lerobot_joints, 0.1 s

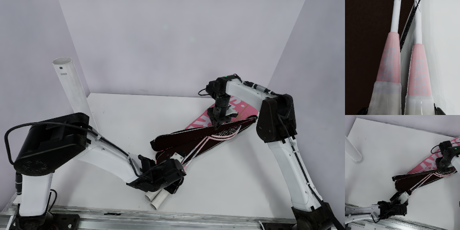R joints 24 145 134 -80 0 89, 438 -197 64, -2 -1 -100, 90 44 -2, 2. L joints -74 116 59 -1 -26 -31, 201 0 15, 56 -34 -76, -57 -82 -5, 58. Camera -174 7 670, 75 1 -66, 3 -100 2
{"right_j1.pos": 24.4, "right_j2.pos": 144.8, "right_j3.pos": 134.0, "right_j4.pos": -80.4, "right_j5.pos": 0.4, "right_j6.pos": 88.8, "right_grip.pos": 2, "left_j1.pos": -73.7, "left_j2.pos": 116.1, "left_j3.pos": 59.2, "left_j4.pos": -0.8, "left_j5.pos": -26.0, "left_j6.pos": -30.6, "left_grip.pos": 62}

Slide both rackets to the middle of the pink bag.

{"right_j1.pos": 24.4, "right_j2.pos": 145.0, "right_j3.pos": 134.7, "right_j4.pos": -80.4, "right_j5.pos": 0.0, "right_j6.pos": 88.4, "right_grip.pos": 0, "left_j1.pos": -73.9, "left_j2.pos": 115.8, "left_j3.pos": 58.9, "left_j4.pos": 2.0, "left_j5.pos": -26.2, "left_j6.pos": -30.6, "left_grip.pos": 61}
